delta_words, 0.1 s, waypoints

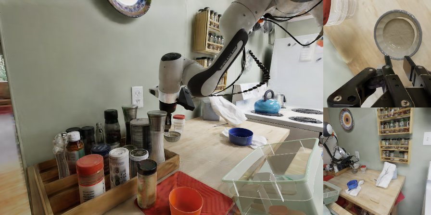R 24 240 718, -3 90 43, 4 43 -90, 26. Camera 310, 0 19 98, 100 -1 0

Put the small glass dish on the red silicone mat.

R right 23 up 14 near 29 cw 3 tipright 1 open 1
